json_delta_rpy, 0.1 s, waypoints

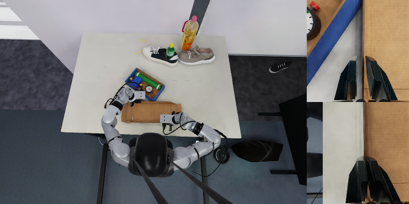R 210 -75 38, -2 50 -87, 100 4 0, 2. L 347 96 31, 3 -47 -88, -100 -4 -1, 12. Camera 14 4 1000, 33 0 -95, 6 -100 2

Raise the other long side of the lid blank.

{"right": {"position": {"x": -0.9, "y": 0.1, "z": -0.2}, "rotation": {"roll": -0.1, "pitch": 0.2, "yaw": 0.4}, "grip": 0.00}, "left": {"position": {"x": -1.2, "y": -2.8, "z": 0.4}, "rotation": {"roll": -0.6, "pitch": 0.8, "yaw": -1.2}, "grip": 0.15}}
